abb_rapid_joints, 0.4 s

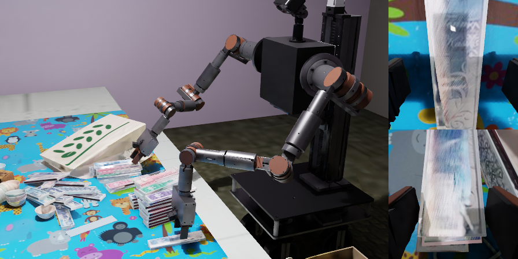R joints -62 70 63 -87 5 73 42, 625 -281 76, 64 -6 -77, -9 -100 1, 50. L joints -127 -74 132 -69 -32 85 -40, 598 336 47, 9 0 -100, -4 -100 0, 69. Camera 1034 1674 946, -32 -88 -34, -94 34 0
T_ROB_R: MoveAbsJ [-62.2,69.8,63.4,-86.9,4.5,72.8,42.5], vmax, fine, tool0;
T_ROB_R: g_MoveTo 49.7;
T_ROB_L: MoveAbsJ [-126.6,-73.7,132.1,-69.1,-32.4,84.7,-40.1], vmax, fine, tool0;
T_ROB_L: g_MoveTo 68.7;

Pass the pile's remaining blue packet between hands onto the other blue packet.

T_ROB_R: MoveAbsJ [-60.9,69.6,63.8,-89.7,5.5,76.4,42.3], vmax, fine, tool0;
T_ROB_R: g_MoveTo 40.0;
T_ROB_L: MoveAbsJ [-128.8,-72.7,129.0,-75.8,-33.2,93.0,-41.0], vmax, fine, tool0;
T_ROB_L: g_MoveTo 71.5;
